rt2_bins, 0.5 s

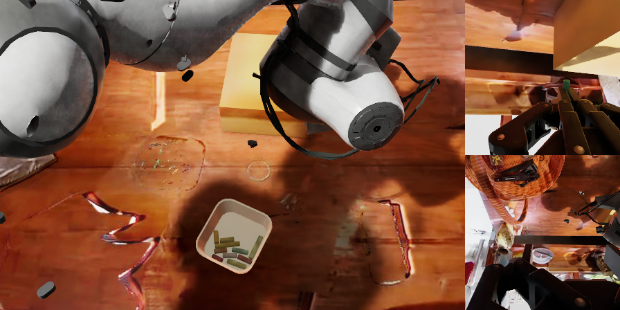R 349 -331 418, 50 2 -87, -2 100 1, 89. L 654 -66 122, 86 15 -48, -18 98 -1, 7. Camera 7 -8 857, 48 9 -87, 4 -100 -8

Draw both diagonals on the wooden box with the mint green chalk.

0 128 128 128 128 128 128 0 128 127 128 130 129 127 255
